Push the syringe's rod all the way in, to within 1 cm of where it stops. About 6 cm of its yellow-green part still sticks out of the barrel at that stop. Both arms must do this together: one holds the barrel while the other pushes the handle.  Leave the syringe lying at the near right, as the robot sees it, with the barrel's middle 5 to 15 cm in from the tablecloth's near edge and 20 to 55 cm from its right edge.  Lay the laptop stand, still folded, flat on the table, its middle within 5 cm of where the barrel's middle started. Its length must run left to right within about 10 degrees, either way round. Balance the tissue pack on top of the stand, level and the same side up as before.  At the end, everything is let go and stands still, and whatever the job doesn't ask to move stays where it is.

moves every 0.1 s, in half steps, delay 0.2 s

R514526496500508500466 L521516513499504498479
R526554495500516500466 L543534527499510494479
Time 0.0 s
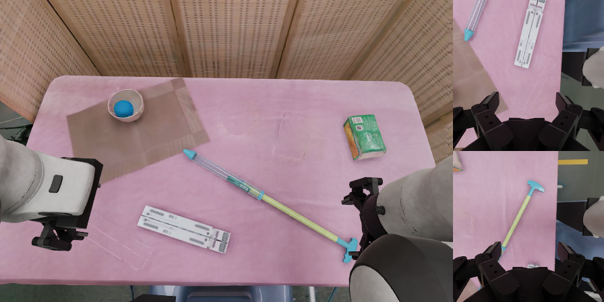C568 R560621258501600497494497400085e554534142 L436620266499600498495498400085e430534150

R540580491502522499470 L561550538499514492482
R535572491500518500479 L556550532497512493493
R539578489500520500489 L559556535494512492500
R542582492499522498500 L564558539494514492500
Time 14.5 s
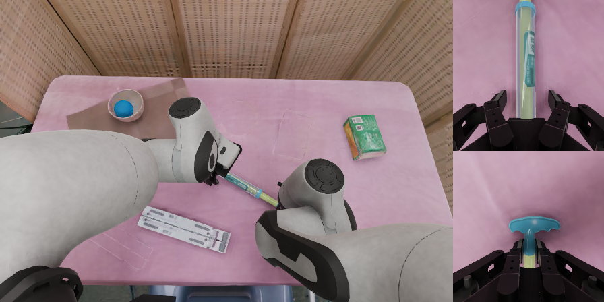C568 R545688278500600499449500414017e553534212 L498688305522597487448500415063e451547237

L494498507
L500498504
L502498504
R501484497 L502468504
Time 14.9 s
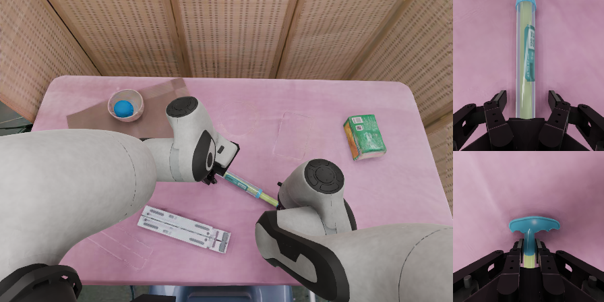C568 R545688278500600499449500414017e553534212 L497688306521597487448500414063e450547236

R501470497 L502438504
R501458497 L501416502
R503444497 L497396497
R503432497 L491388491
R504430494 L487394486
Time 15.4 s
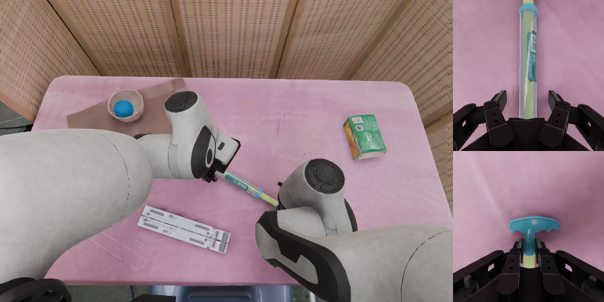C568 R545686278500600499449500414017e554533210 L498681307523597487448501414063e449544233

R528436483498496501490 L470420458499496503522
R549444472498490501490 L453448434500492504522
R562454468499488503490 L446470419500490504518
R580466462499486503490 L441488408499488503509
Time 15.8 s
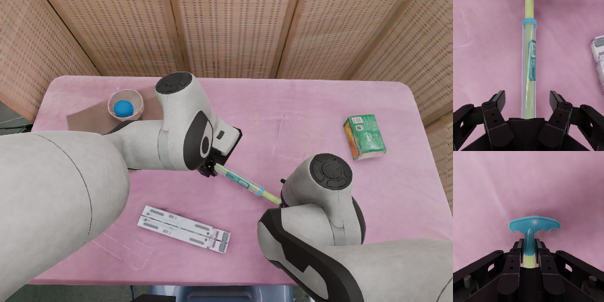C568 R548679277501600499450500413017e555530203 L496668304523597488450501413080e446537224

R586472457499484503490 L443496407501486502500
R584478458499484503490 L445500411503486501500
R586480457499484503490 L445502411503486501500
R587480459499482503490 L446502408504486500500
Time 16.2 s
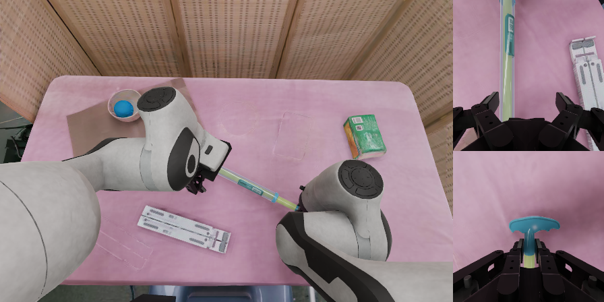C568 R559678273501600499455500411017e557529198 L490668293523597487454499411085e443533216

R583480461501482502490 L447502412504486498500
R586480462501482502490 L445502411504486500500
R588480461501480502490 L445502411506488499500
R586480462501480502490 L445502415506490499500
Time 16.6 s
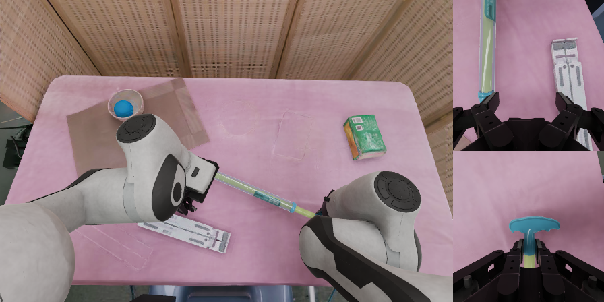C568 R572678267501600498461498408017e560528194 L483670281523596488462497408085e441530208

R588482461503480501490 L446502413506490499500
R588482461503480501490 L444502413506490499500
R584482462503482501490 L447504416506492499500
R587484463503482501490 L460500441506496499500
